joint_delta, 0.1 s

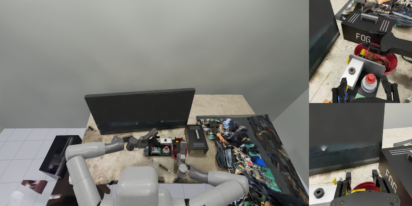R joints 71 69 -113 -127 66 -24 -68, 478 -256 153, 99 -7 -12, -7 -100 0, 45. L joints -105 34 115 -106 -104 10 3, 443 -107 181, 34 -81 -49, -90 -42 7, 71. Camera -82 -40 1149, 70 -2 -72, -2 -100 1

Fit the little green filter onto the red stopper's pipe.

R500500500500500500500499 L462436487493453553561501
